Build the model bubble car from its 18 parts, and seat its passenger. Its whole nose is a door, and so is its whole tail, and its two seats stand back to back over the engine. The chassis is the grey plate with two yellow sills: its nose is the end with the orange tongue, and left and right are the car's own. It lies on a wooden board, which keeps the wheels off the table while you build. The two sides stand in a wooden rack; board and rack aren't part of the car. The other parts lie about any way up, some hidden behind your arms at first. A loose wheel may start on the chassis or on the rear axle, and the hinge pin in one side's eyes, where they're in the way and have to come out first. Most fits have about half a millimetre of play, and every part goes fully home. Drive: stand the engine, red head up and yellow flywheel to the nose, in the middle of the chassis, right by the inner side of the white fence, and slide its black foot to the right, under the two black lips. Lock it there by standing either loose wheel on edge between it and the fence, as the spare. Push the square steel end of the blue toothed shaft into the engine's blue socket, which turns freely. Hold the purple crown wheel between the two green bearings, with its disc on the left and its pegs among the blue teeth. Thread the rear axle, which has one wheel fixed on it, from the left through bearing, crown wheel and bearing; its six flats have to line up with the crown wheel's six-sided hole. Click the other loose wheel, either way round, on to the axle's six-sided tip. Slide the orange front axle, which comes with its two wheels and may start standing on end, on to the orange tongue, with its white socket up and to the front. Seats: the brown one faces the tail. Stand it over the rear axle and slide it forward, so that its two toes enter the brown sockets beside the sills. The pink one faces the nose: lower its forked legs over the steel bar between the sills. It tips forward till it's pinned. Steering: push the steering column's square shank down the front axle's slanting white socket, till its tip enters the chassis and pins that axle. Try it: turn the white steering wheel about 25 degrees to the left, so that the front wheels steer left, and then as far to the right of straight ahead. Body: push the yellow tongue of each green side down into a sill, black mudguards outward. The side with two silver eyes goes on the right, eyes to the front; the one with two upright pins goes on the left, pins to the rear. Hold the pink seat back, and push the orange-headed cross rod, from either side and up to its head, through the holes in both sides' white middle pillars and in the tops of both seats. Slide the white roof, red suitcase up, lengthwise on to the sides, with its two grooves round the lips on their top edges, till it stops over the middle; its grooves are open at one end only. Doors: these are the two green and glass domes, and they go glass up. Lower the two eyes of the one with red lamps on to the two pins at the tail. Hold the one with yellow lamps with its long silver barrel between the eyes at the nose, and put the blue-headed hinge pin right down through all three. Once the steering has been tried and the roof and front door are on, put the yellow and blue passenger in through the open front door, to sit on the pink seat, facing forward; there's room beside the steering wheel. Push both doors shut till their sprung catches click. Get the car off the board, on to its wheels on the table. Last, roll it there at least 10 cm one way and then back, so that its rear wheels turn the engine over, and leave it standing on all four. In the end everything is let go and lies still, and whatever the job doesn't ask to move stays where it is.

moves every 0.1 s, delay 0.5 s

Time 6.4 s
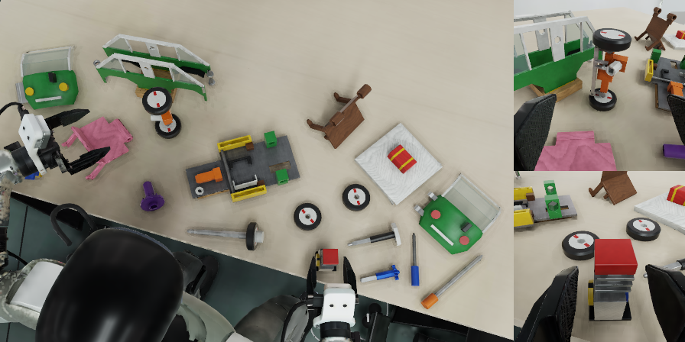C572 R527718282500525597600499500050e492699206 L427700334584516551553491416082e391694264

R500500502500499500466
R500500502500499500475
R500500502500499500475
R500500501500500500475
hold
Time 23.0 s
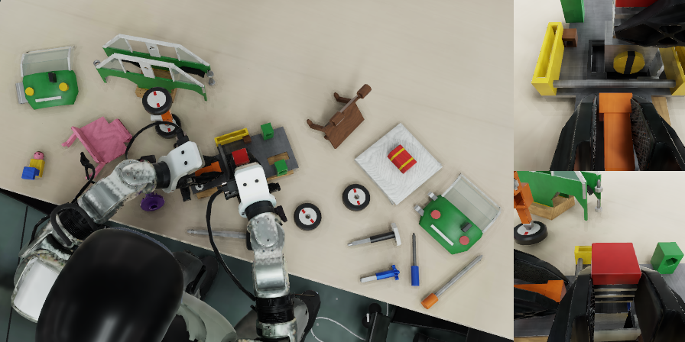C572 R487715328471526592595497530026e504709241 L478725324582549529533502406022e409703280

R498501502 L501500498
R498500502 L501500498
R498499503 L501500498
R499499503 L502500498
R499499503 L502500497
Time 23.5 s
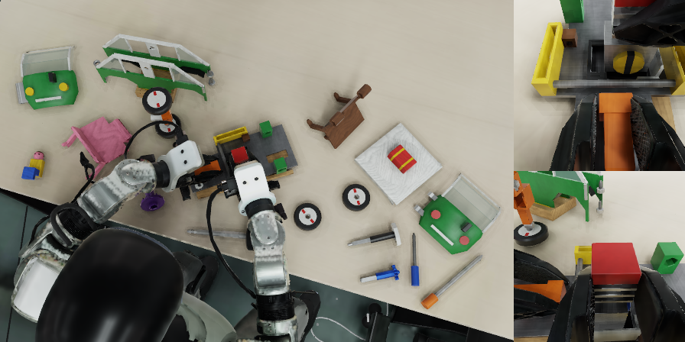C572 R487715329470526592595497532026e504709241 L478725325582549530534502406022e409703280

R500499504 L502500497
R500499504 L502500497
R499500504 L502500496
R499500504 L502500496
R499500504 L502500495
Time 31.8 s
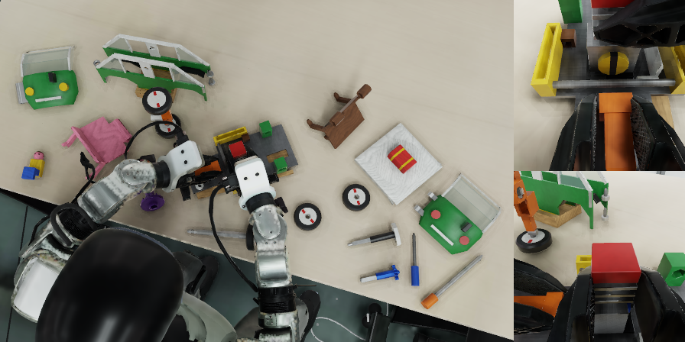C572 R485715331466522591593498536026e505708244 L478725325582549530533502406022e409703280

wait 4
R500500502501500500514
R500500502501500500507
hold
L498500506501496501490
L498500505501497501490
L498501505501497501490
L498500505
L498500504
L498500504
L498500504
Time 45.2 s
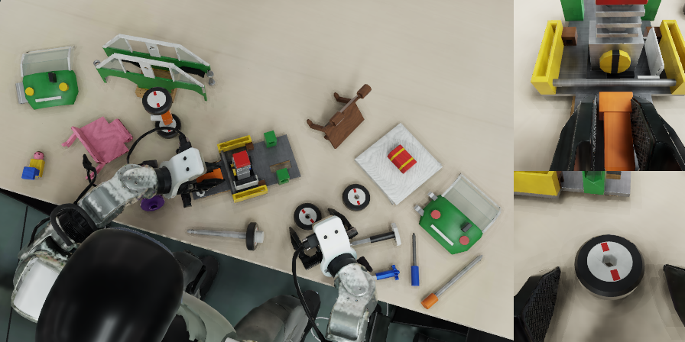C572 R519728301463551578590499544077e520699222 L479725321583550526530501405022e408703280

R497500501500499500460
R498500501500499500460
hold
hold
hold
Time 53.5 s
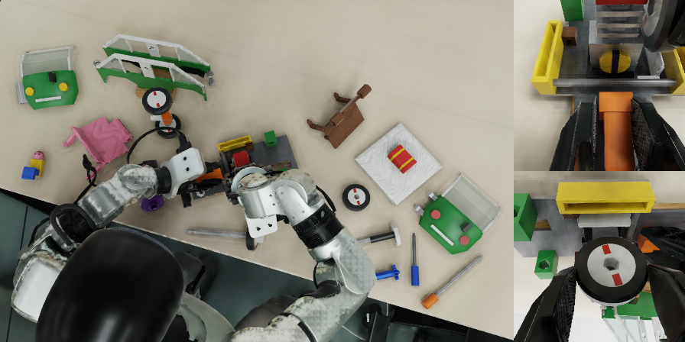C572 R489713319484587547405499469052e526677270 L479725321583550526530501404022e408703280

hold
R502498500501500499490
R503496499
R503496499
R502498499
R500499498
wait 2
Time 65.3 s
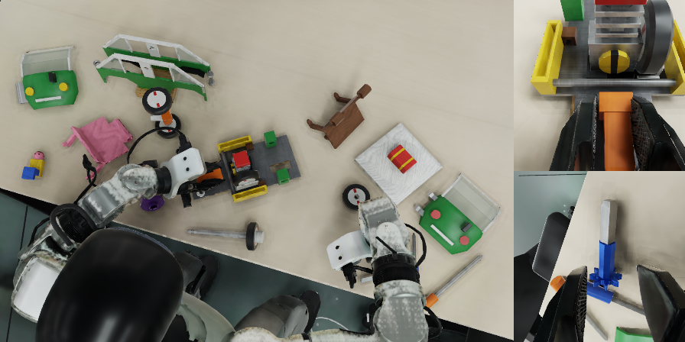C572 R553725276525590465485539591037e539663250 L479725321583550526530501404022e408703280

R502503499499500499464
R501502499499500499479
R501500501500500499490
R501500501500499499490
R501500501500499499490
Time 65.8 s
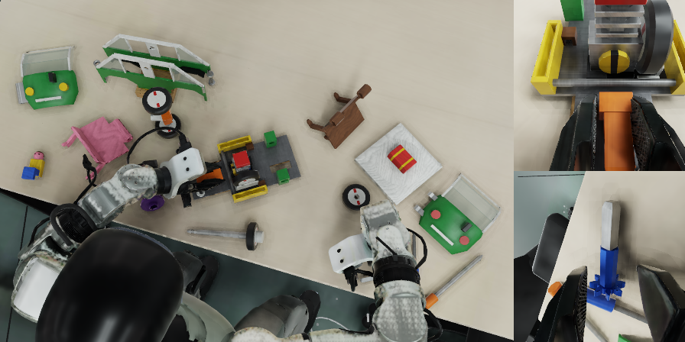C572 R554728275525591465485539591029e539663250 L479725321583550526530501404022e408703280

hold
hold
hold
hold
R500493501
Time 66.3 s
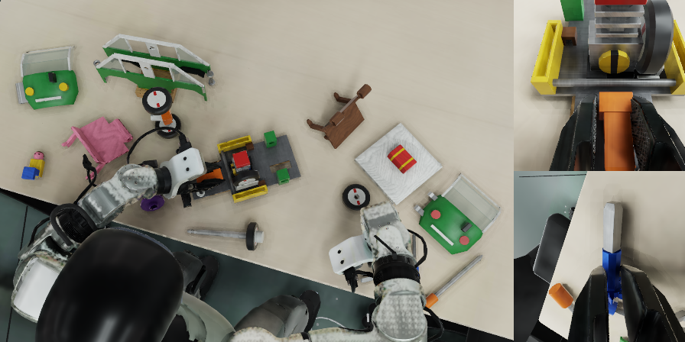C572 R554728275525590465486539591011e539662251 L479725321583550526530501404022e408703280

R500486501
R500480500
R500479500
R498486501
R498493501
R499497501
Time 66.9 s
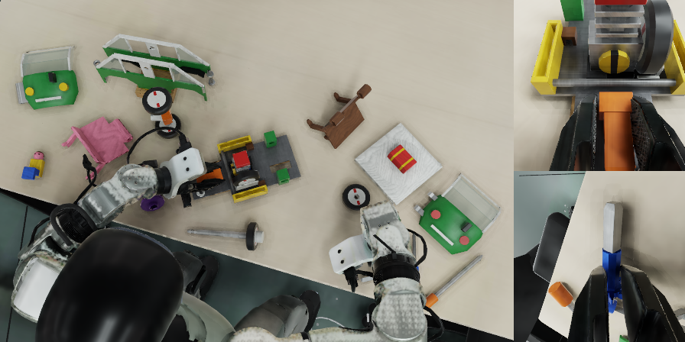C572 R554726275526590465485540591011e539662251 L479725321583550526530501404022e408703280

R499497501
R499497501
R500497501
R500498501
hold
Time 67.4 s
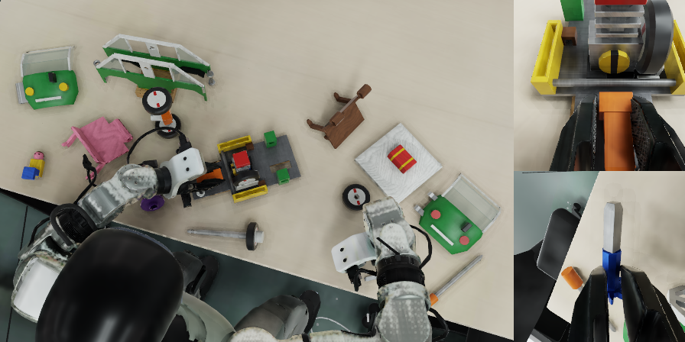C572 R555722275526590464486540590011e539659249 L479725321583550526530501404022e408703280

hold
hold
hold
R490498511503499502490
R480497522506498503490
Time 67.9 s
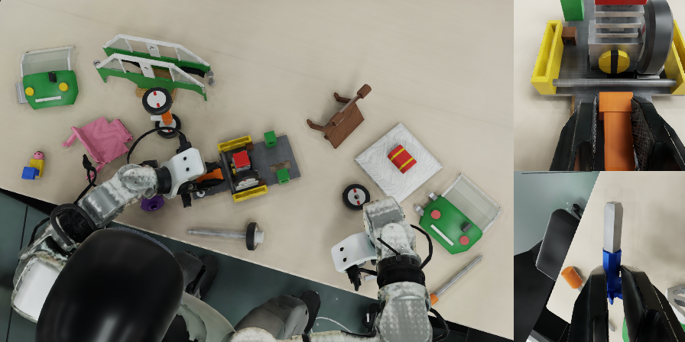C572 R554721275526590465485540591012e539659249 L479725321583550526530501404022e408703280

R478497524506498504490
R475496525506498504490
R474494527506499503490
R471493530506498503490
R479495521504499503490e494492515
R480494521504499503490e493490516
R477495521503499503490
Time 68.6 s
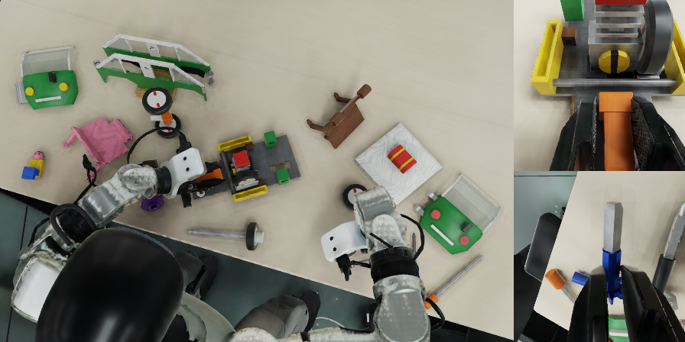C572 R549720282523593471482534592012e539659252 L479725321583550526530501404022e408703280

R473497524504499504490
R482496518503500502490
R481494521504500502490
R477492526505499502490
R472490531507498503490e485491521
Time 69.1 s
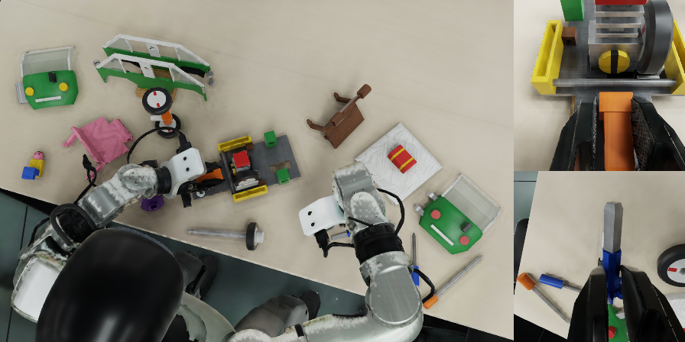C572 R537716294519596480477524594012e536657259 L479725321583550526530501404022e408703280

R481492522505500502490e488489515
R482496519504500502490
R479499522503500503490
R473495530506498503490
R482494523505499503490
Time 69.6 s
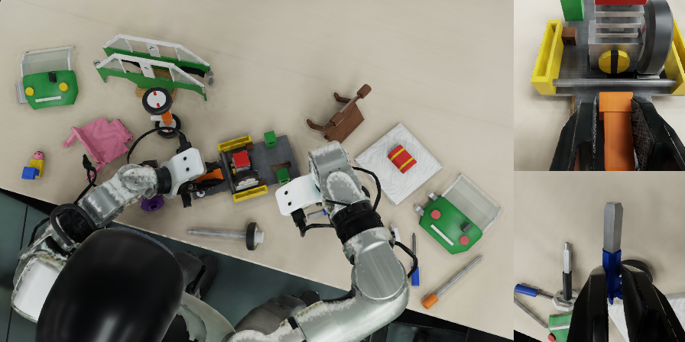C572 R528714303516598486475518595012e532657266 L479725321583550526530501404022e408703280

R482496523506499503490
R477498527506499503490e480498516
R472499531507498503490e475499519
R485499520505500502490
R491506515504500501490
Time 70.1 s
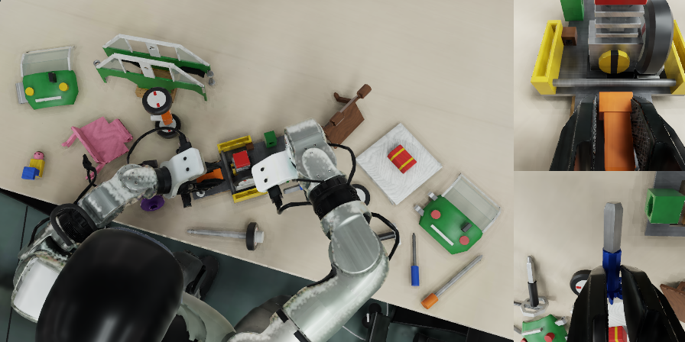C572 R518712314513599492472511595012e526655274 L479725321583550526530501404022e408703280

R490508514504499501490
R489510514503499501490
R493508512503499501490
R495505509
R498505507
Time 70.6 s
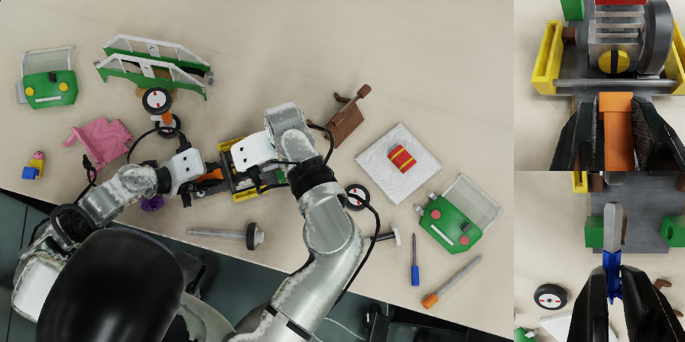C572 R509712324508600500470502596012e518656280 L479725321583550526530501404022e408703280

R499507505
R499508504
R499508503502499499490
R499508503
R499508502
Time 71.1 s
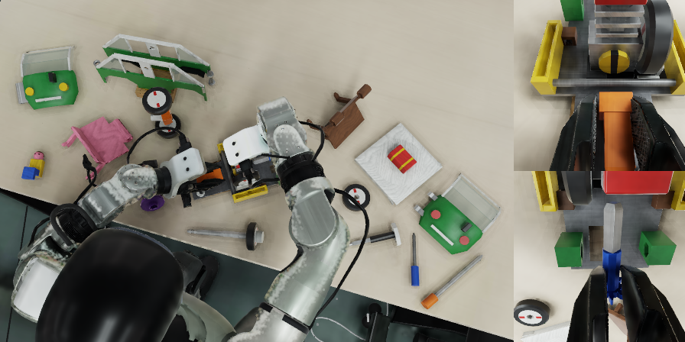C572 R505715328505600503470498595012e515659282 L479725321583550526530501404022e408703280

R501505502
R501502502
R502501501
hold
hold
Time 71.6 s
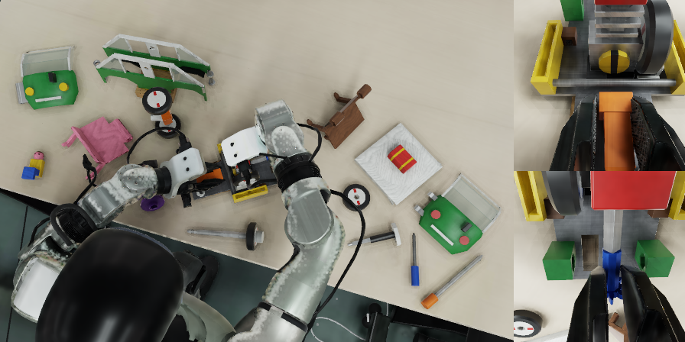C572 R504719329504600505469497595012e513661283 L479725321583550526530501404022e408703280

hold
hold
hold
hold
hold
hold
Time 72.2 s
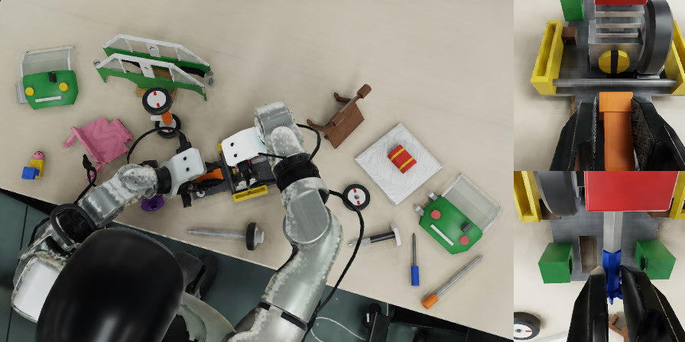C572 R504719330505600505469497595012e513661283 L479725321583550526530501404022e408703280

R500500500500500501490
R501500500500499502490
R501503500
R502507500
R501509501
R500509500
R500506500
R498503499
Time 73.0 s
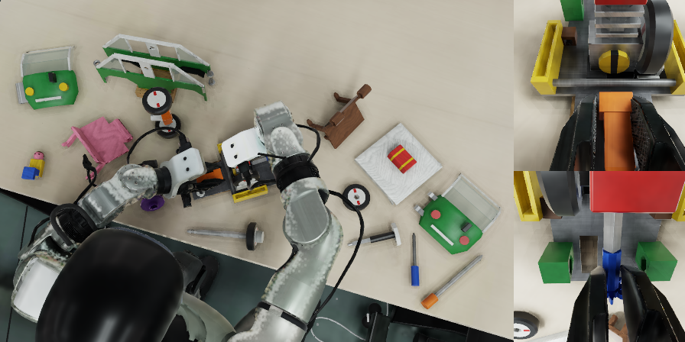C572 R504720329505600505468497595012e513662283 L479725321583550526530501404022e408703280

R495501498
R495501498
R495500498
R493500498
R494499499
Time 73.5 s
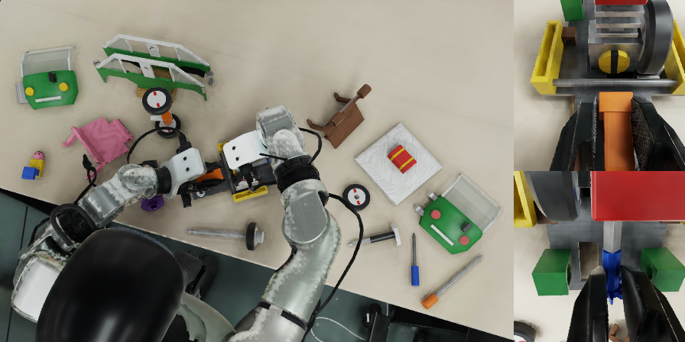C572 R504723329504600505468496595012e513663283 L479725321583550526530501404022e408703280

R494499499
R494500500
R494500500
R494500500
R494500499
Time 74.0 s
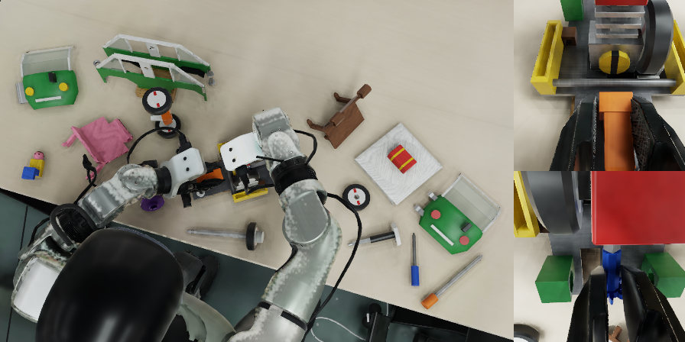C572 R503723329505600505470496595012e513663283 L479725321583550526530501404022e408703280

R494500500
R495500500
R496500500
R497500499
R497500499
R497500499
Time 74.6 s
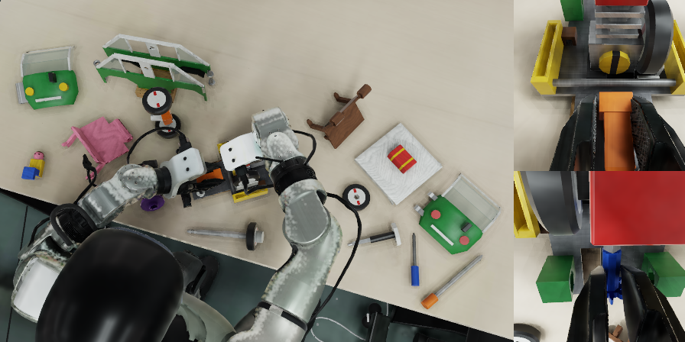C572 R503723329505600506470496595012e513663283 L479725321583550526530501404022e408703280

R497500499
R497500499
R497500499
R497500499
R497500499
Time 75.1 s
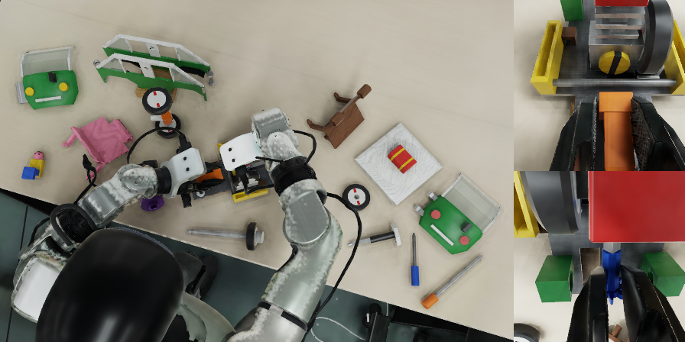C572 R503723329505600506470496595012e513663283 L479725321583550526530501404022e408703280

R497500499
R499500500
R500500500500500500490
R503500501
R505500502
R507500502
R507500501
R506501500
R505501499
R505501499
R505501500
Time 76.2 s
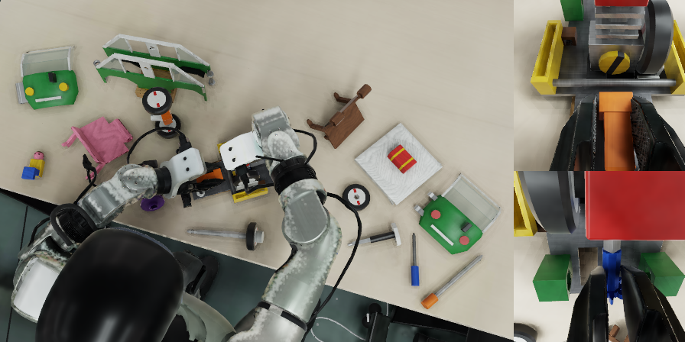C572 R503723329505600506468496595012e513663283 L479725321583550526530501404022e408703280

R506501500
R505501499
R505501500
R505500500
R504500501
R503499501
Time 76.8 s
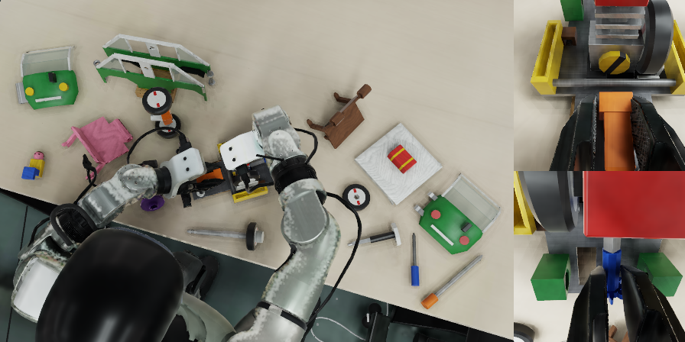C572 R503723329504600506467496594012e512663283 L479725321583550526530501404022e408703280

R503499501
hold
hold
R501500500498500499490
R501500500495500498490
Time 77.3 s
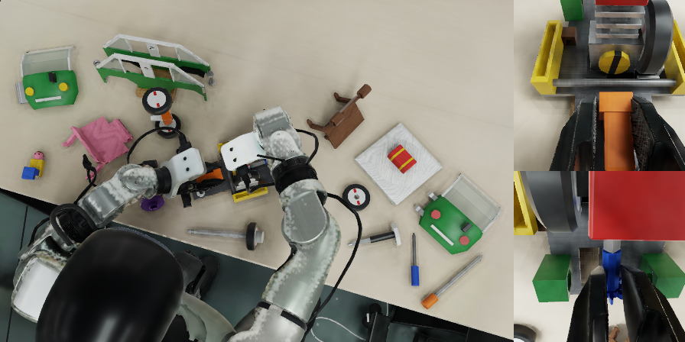C572 R503723329504600505468496595012e512664283 L479725321583550526530501404022e408703280

R501500500494500497490
R502500499493500497490
R503500499493501497490
R503501499493501497490
R504499498497501498490
R504499498
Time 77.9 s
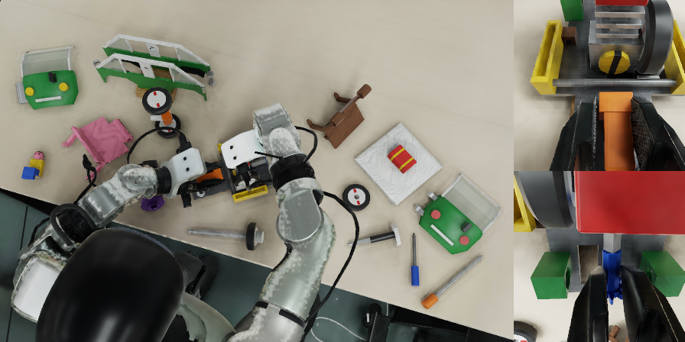C572 R503723330506600502468499595012e510664284 L479725321583550526530501404022e408703280

R502500499
hold
hold
hold
hold
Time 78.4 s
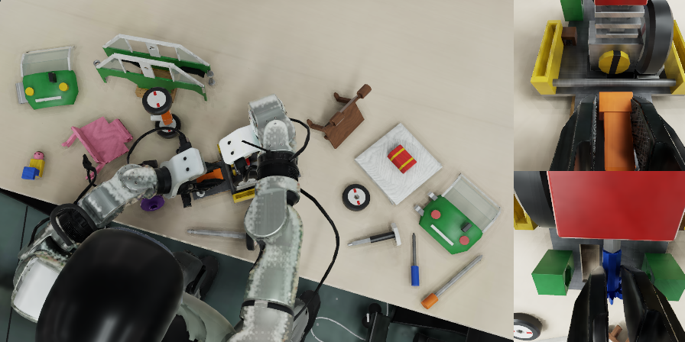C572 R504723329509599495469508595012e500668286 L479725321583550526530501404022e408703280

hold
hold
hold
R503500501
R506500502
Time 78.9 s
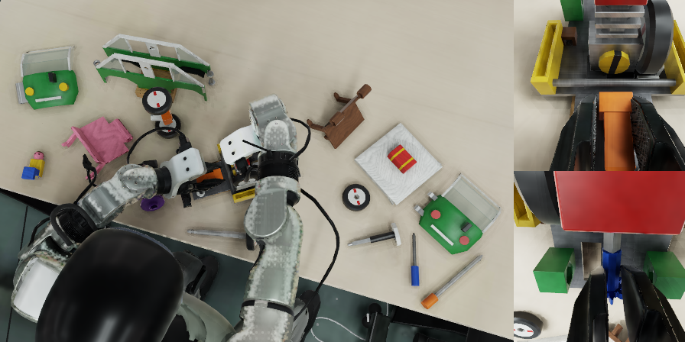C572 R504723329510599495469508595012e500668286 L479725321583550526530501404022e408703280

R507500502
R505500502
R504500502
R503499502
R503500502
R502500502
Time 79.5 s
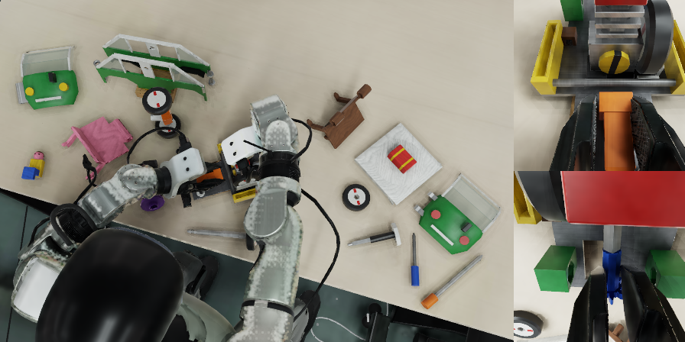C572 R505723329510599495469508595012e500668286 L479725321583550526530501404022e408703280

R501500502
hold
hold
hold
hold
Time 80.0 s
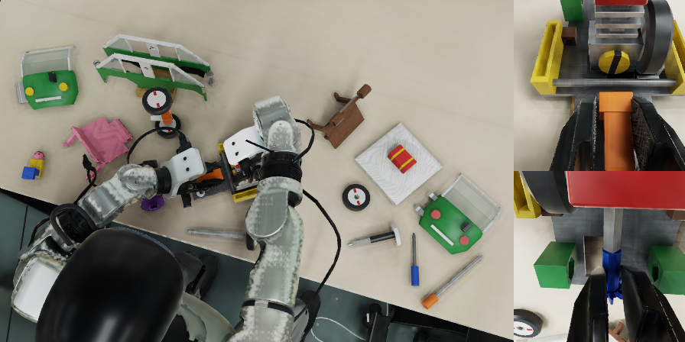C572 R506723329510599495469508595012e500668286 L479725321583550526530501404022e408703280

hold
hold
hold
hold
hold
R500500500500500500490
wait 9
R503500501
R506500502
R506500501501500500490
R503500501
hold
hold
hold
R500500502501500501490
hold
hold
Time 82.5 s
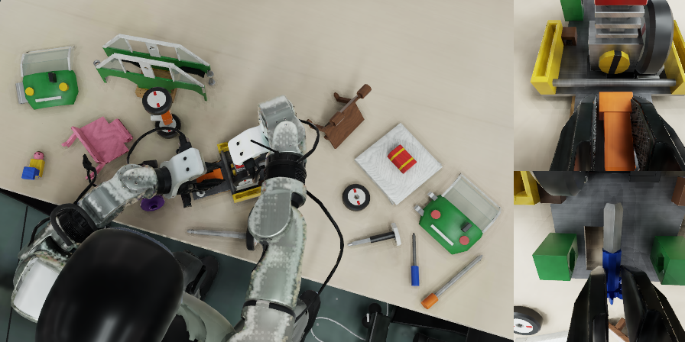C572 R507723329510599496469507595012e501668286 L479725321583550526530501404022e408703280

hold
hold
hold
hold
hold
hold
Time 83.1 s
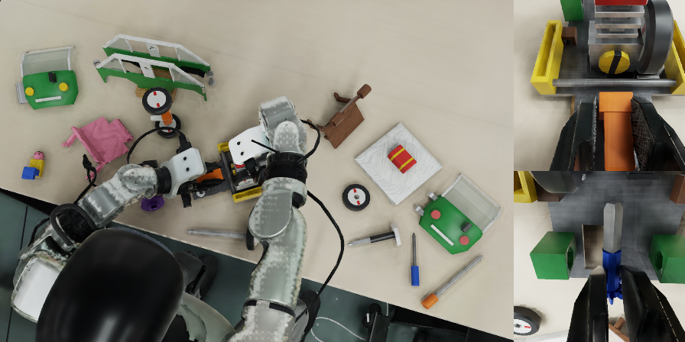C572 R508723330509600497469506595012e501668286 L479725321583550526530501404022e408703280

hold
hold
R503500501
R506500502
R506500501501500499490
R503500501
R502500500
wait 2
R501500502501500501490
hold
R500500499502500500490
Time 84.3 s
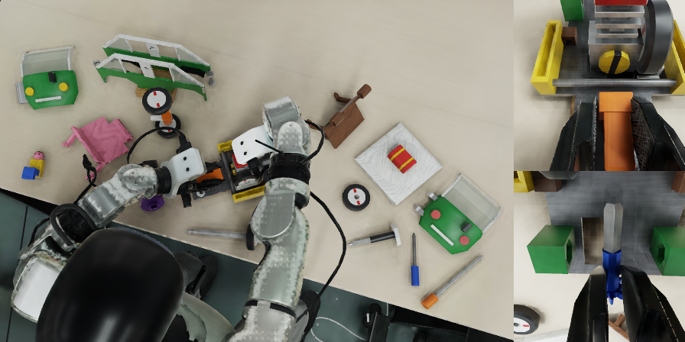C572 R509723330509600498469504595012e502668286 L479725321583550526530501404022e408703280

R498500499504500500490
R498500499507500501490e539482490
R497500499509500502490e545480487
R492501495509499501490
R481503500508496502490
R491499501508499502490
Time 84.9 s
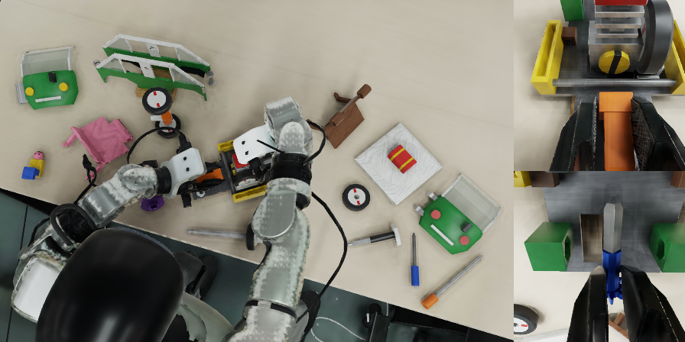C572 R509723331509600500469503595012e504668285 L479725321583550526530501404022e408703280

R493498502508499502490
R493498502508499502490
R493498502509500502490
R493498502509500502490
R493498502509499503490
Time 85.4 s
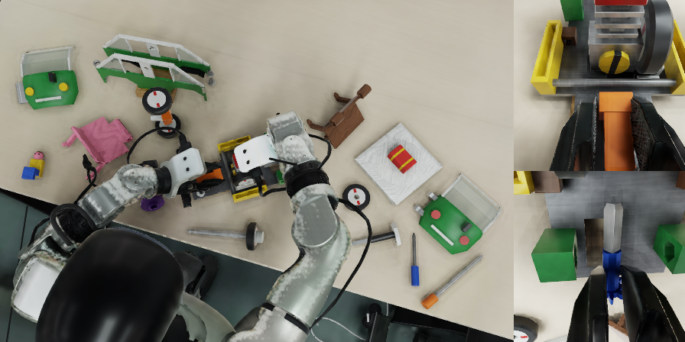C572 R509724329506599511470492595012e516663281 L479725321583550526530501404022e408703280

R493498502508499503490
R493498503508499503490
R492498503509500503490
R492498502509500503490
R492497502509499503490
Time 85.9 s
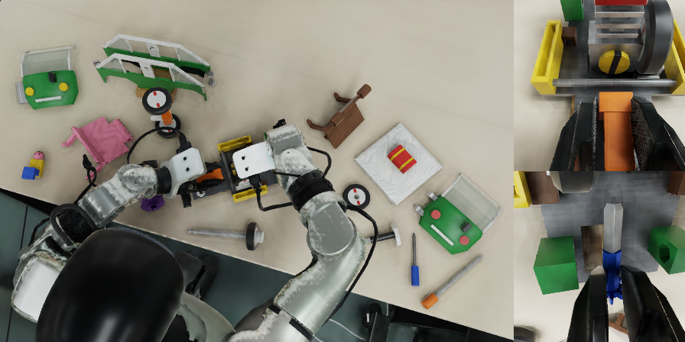C572 R508724329504597522471480594012e521662278 L479725321583550526530501404022e408703280

R492498501508499503490
R492499501508499503490
R492499500508499503490
R492499500508499503490
R492499499507499503490
